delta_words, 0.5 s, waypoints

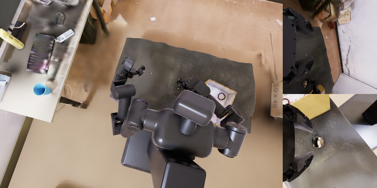R 345 1335 252, 0 100 0, -64 0 76, 82. L -25 1095 405, 42 59 69, 85 0 -52, 82. Camera 1403, 0 99 16, 100 0 0

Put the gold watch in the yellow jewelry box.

R left 11 down 46 near 4 tipaway 0
